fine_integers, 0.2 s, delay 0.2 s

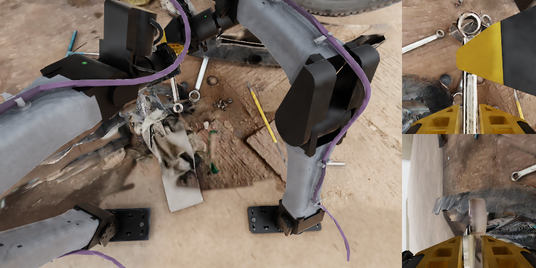R 429 72 219, -6 89 -45, 29 -41 -86, 12. L 380 68 215, 72 -26 -64, 6 -90 43, 12. Camera 59 4 584, 33 -3 -94, -3 -100 2
42877,7160,21942,-20101,-3440,-1214,1215,38034,6831,21473,25244,3235,10584,1231

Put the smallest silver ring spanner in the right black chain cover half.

42857,7074,22115,-20140,-3537,-1254,682,38181,6809,21730,25101,3159,10712,690
